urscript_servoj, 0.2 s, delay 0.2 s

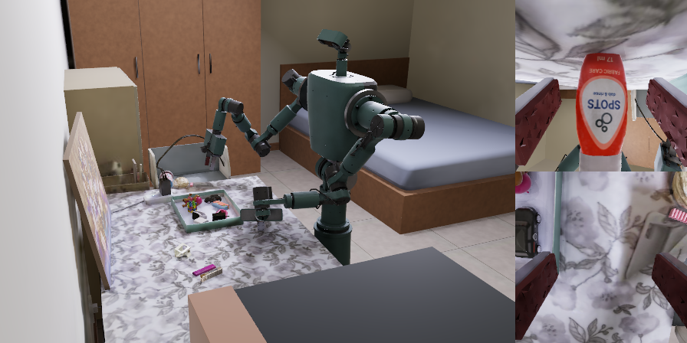R joints 132 -77 59 105 29 -120 -144, 420 -377 134, 26 2 -97, 6 -100 0, 57. L joints -97 -128 92 -82 -25 102 -86, 317 -13 27, -28 -84 -46, 95 -32 0, 50. Camera 949 1675 872, -32 -88 -34, -94 35 0
servoj([2.3032, -1.3464, 1.0346, 1.8306, 0.5019, -2.0865, -2.5191]) # right
rq_move(85) # right
servoj([-1.6980, -2.2311, 1.5984, -1.4296, -0.4434, 1.7772, -1.4983]) # left
rq_move(105) # left

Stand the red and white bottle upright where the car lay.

rq_move(86) # right
servoj([-1.7026, -2.2333, 1.5952, -1.4652, -0.4456, 1.8125, -1.5157]) # left
